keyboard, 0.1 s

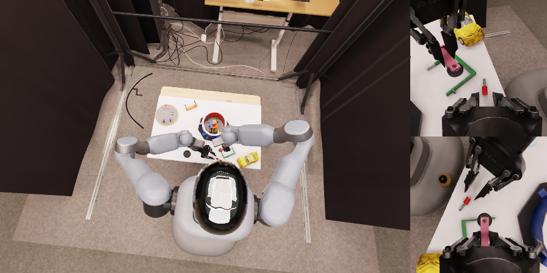R 144 1324 349, 0 100 -1, -33 1 95, 14. L 83 1372 302, 64 73 -23, -34 0 -94, 24. Camera 1400, 1 95 31, 100 -1 0

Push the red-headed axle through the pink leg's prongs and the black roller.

R> x14 L> d3 f2 s1 x1
